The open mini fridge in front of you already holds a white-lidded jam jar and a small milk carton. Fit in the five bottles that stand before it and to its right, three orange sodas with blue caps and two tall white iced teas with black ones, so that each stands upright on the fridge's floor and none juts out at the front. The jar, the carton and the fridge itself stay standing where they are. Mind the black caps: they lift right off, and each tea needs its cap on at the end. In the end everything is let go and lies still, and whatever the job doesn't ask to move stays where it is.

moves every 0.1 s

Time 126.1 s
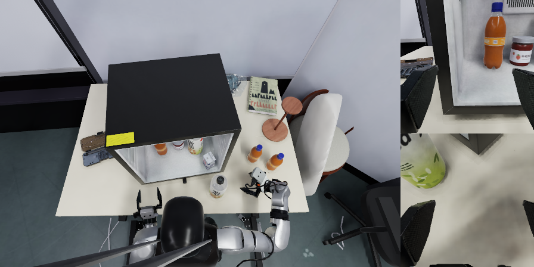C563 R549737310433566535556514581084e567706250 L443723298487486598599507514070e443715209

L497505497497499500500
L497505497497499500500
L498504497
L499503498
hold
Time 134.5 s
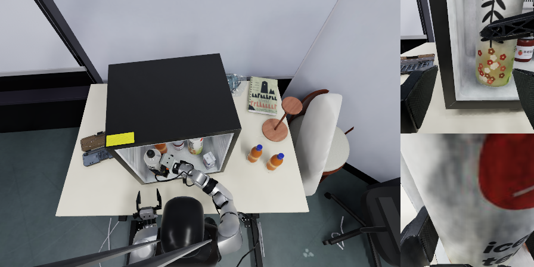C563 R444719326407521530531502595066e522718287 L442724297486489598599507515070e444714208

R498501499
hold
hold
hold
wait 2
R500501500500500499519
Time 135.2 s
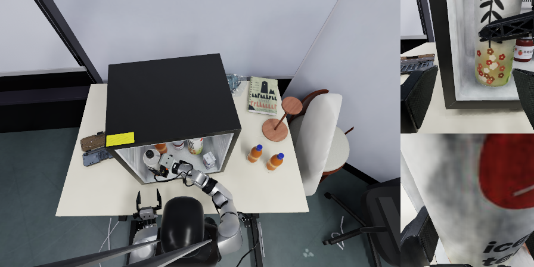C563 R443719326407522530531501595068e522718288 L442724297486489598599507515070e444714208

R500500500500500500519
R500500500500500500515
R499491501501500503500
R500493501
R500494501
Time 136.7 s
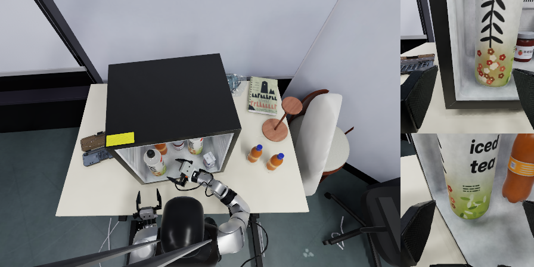C563 R467724320410521538539502592083e541724274 L442724297486489598599507515070e444714208

R556506482504516507500
R558505483505518506500
R557501486506519505500
R554500487505518504500
R552501489505518503500
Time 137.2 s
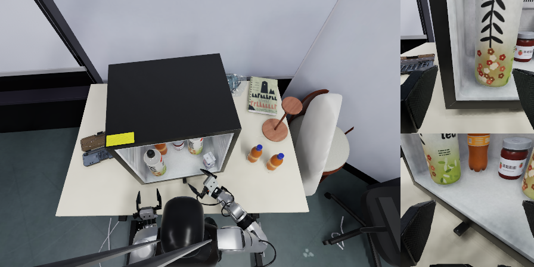C563 R491728313421514560561504579083e554724249 L442724297486489598599507515070e444714208

R556501490505519502500
R561503490504521502500
R568505493504523501500
R571506496503524501500
R574506499503524501500
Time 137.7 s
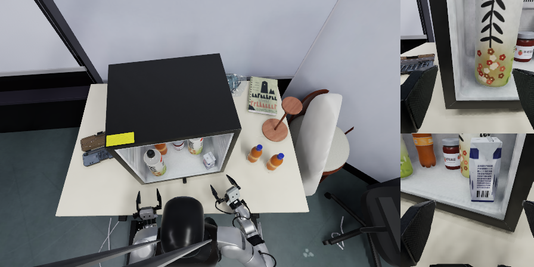C563 R522730309449507586586502551083e555717227 L442724297486489598599507515071e444714208

R575507500502524501500
R576509500501524501500
R577510499501524501500
R578511499501524501500
R578511500500525500500
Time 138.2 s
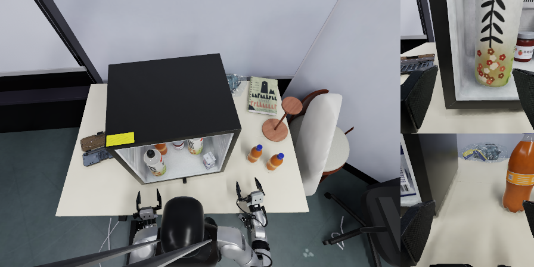C563 R554733311482502598598502518083e553717225 L442724297486489598599507515071e444714208

R577510502500525500500
R577511504500524500500
R568511507500521500500
R559511508499519500500
R543509510498514499500
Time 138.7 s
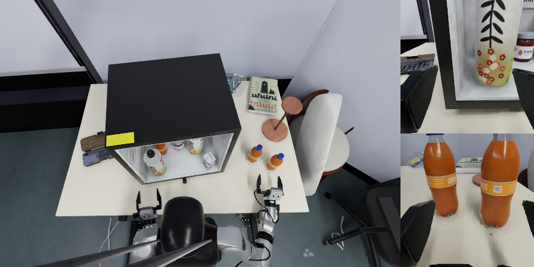C563 R580734317511497599599502489083e553722234 L442724297486489598599507515071e444714208

R532508512498510499500
R519508505497506499500
R511508499496503499500
R506506495496501499500
R505505496496500499500
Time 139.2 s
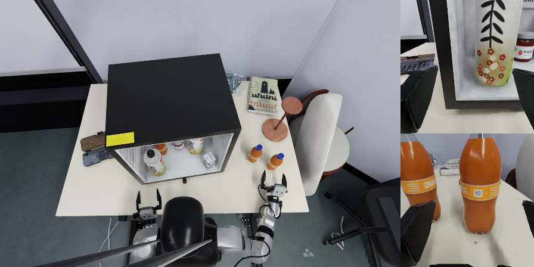C563 R585735320517496598598503483083e554723239 L442724297486489598599507515071e444714208

R504504496497501499500
R504504496497501499500
R503504496
R501502498
hold
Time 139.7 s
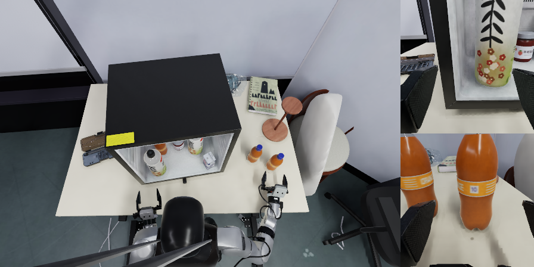C563 R586736319518499598598502482083e554723239 L442724297486489598599507515071e444714208

hold
hold
hold
R502499507
R503497515
R506498525
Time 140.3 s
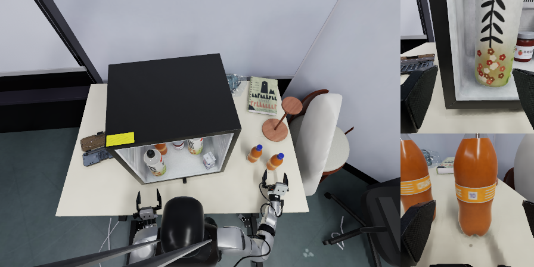C563 R587735323518498598598502482083e555723242 L442724297486489598599507515071e444714208

R506500531500500500500
R506504533
R506506532
R504506524
R503505517
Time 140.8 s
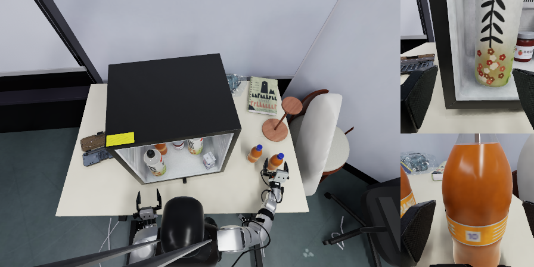C563 R590735336519498598598503481083e555723256 L442724297486489598599507515071e444714208

R500504509498499499460
R498501506499499499460
R497500504500499499460
R498500503500500499460
R498499503500500499460
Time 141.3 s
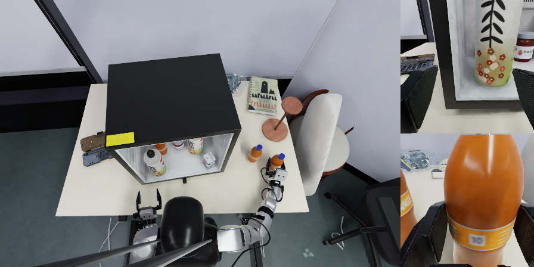C563 R590736337518499598598502482056e555722258 L442724297486489598599507515071e444714208

R497499503500499499460
R497493503
R497486502
R497478502
R499470502
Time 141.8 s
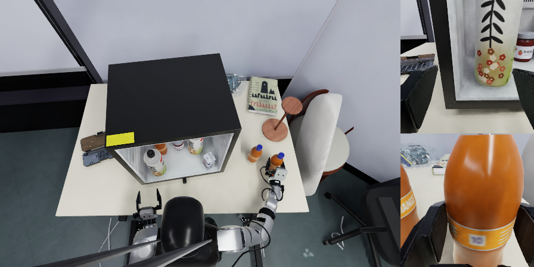C563 R590734337517503598598501483056e556721256 L442724297486489598599507515071e444714208

R500473503504500500490
R501481502504500501490
R502488501504501501490
R503489500504501500490
R503489500504501499490
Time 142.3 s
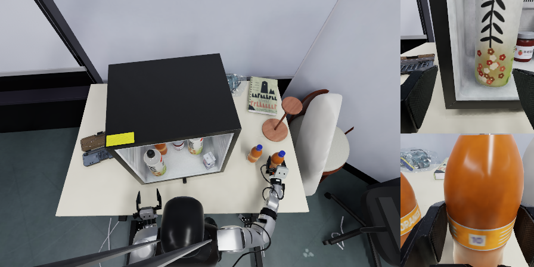C563 R589731338517502598598501483056e558720255 L442724297486489598599507515071e444714208

R502489500504501499490
R502491500504500500490
R501494500
R502497500
hold
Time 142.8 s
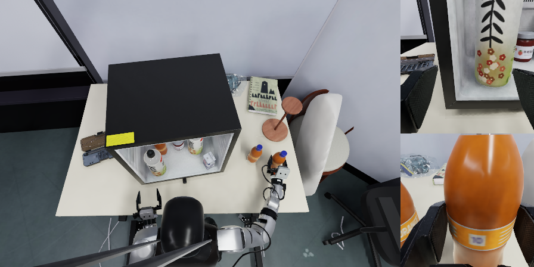C563 R590729337518499598598502482056e558720254 L442724297486489598599507515071e444714208

hold
hold
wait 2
R489500495500498500490
R479501490500496500490
R464500484500493500490
